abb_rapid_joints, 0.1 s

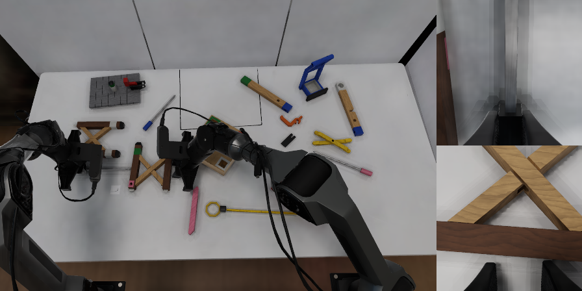R joints 44 138 -102 32 40 -69, 329 130 17, -2 50 -87, 100 3 0, 29. L joints 15 113 -64 1 40 105, 341 395 19, 3 2 -100, -100 2 -3, 14. Camera 1 4 861, 43 1 -90, -3 -100 -2
T_ROB_R: MoveAbsJ [44.5,138.4,-102.1,31.9,39.7,-69.4], vmax, fine, tool0;
T_ROB_R: g_MoveTo 29.4;
T_ROB_L: MoveAbsJ [14.7,113.3,-63.8,0.9,40.2,105.2], vmax, fine, tool0;
T_ROB_L: g_MoveTo 13.6;

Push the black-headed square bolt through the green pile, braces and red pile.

T_ROB_R: MoveAbsJ [44.3,138.2,-101.8,32.5,39.1,-70.1], vmax, fine, tool0;
T_ROB_R: g_MoveTo 30.0;
T_ROB_L: MoveAbsJ [15.4,114.7,-63.6,-1.6,41.2,106.2], vmax, fine, tool0;
T_ROB_L: g_MoveTo 0.0;
